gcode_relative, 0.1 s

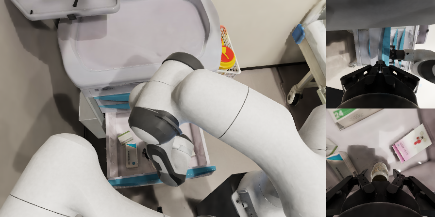R 236 39 -333, 1 -1 -100, -42 -91 1, 78. L 15 60 -302, 98 0 -19, 19 0 98, 1. Camera -70 58 769, 46 -6 -88, -13 -99 0

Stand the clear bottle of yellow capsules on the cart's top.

T1 G91 G1 X0.0 Y0.0 Z0.0 A0.0 B0.0 C0.0 S78.0
T2 G91 G1 X0.0 Y0.0 Z0.0 A0.0 B0.0 C0.0 S0.0
